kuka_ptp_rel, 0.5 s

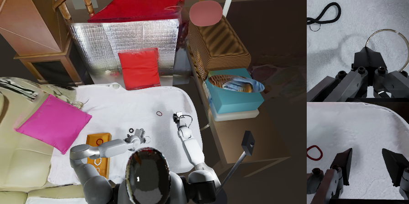R joints -51 69 14 79 27 -23 10, 662 -268 128, 87 0 -50, 0 -100 0, 44. L joints 4 -57 71 -92 -94 22 -40, 490 44 56, 44 -23 -87, -45 -89 1, 2. Camera -90 -20 1433, 57 -3 -82, -10 -99 -3

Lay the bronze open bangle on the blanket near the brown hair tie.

R: GRIP(44.1)
L: PTP_REL {A1 -5.25, A2 -1.90, A3 0.03, A4 19.31, A5 4.41, A6 3.19, A7 20.78}
L: GRIP(0.0)
